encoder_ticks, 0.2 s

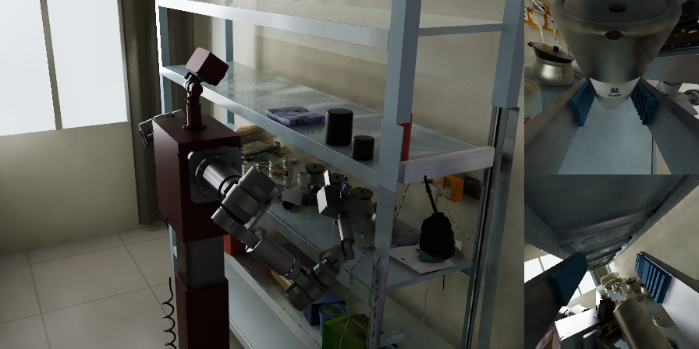R joints 137 -82 16 58 25 46 -127, 457 3 208, 33 84 44, 90 -15 -41, 56. L joints -104 -75 144 -89 67 -7 -107, 461 11 100, 53 -85 -6, -78 -52 35, 39. Torso joints 166. Base. Camera -496 -1501 863, 39 85 -34, 91 -42 0
3602,1119,2227,2709,2331,2567,599,56,866,1193,3686,1032,2806,1972,834,39,166,0,0,2048

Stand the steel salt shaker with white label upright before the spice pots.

3550,1120,2290,2777,2341,2483,526,56,921,1130,3720,1024,2858,2158,855,27,166,0,0,2048
